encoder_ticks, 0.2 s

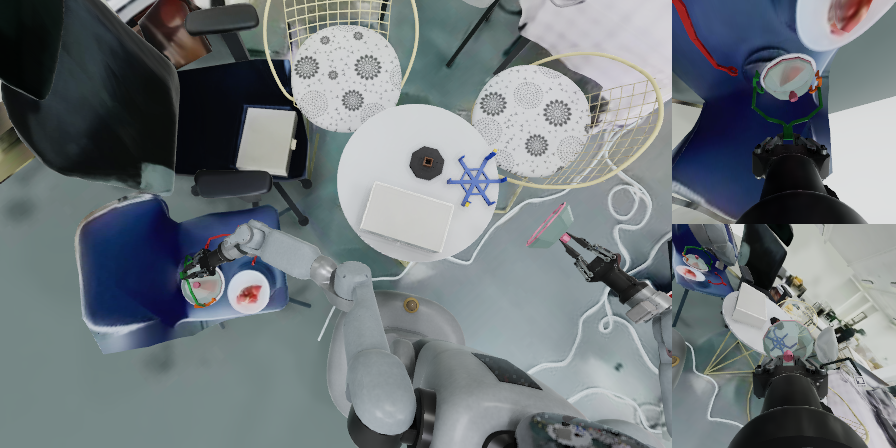R joints -95 31 55 121 9 4 -43, 415 -239 199, 61 61 -50, 75 -26 61, 24. L joints 23 -78 -127 -48 -146 5 45, 100 807 -63, -56 75 -35, -83 -52 22, 22. Camera 221 327 1141, 12 2 -99, 20 -98 0
969,2402,2679,3421,2156,2092,1564,24,2313,1159,607,1500,384,2100,2561,22

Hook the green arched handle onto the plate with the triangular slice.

969,2402,2679,3421,2156,2092,1564,0,2304,1151,573,1488,407,2111,2539,0
